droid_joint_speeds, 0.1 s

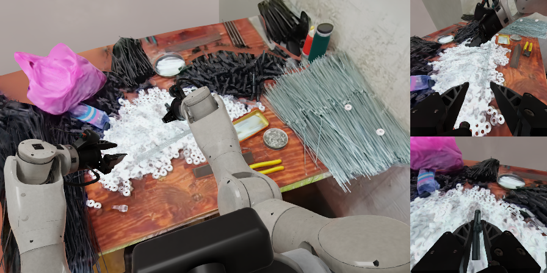R joints -45 -105 106 -44 -42 33 29, 677 -51 62, 67 31 -67, 42 -91 -1, 15. L joints 62 -68 -84 -78 20 29 -77, 529 147 122, 34 -66 -67, -89 -46 0, 45. Camera 0 4 882, 54 -13 -83, -30 -95 -4

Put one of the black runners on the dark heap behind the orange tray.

[-0.33, -0.02, 0.14, -0.81, 0.01, 0.24, -0.09, 1.00, 0.00, 0.00, 0.00, 0.00, 0.00, 0.00, 0.00, 0.44]
